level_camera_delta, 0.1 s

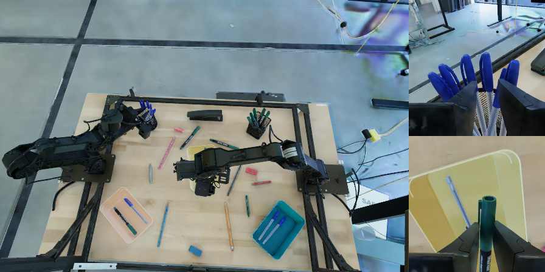R -1 923 268, -12 97 19, -98 -15 14, 10. L -248 912 540, 59 31 75, 75 15 -65, 18. Camera 1039, 1 91 42, 100 -1 0

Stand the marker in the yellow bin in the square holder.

R505489500497515503490 L500490500494500505499
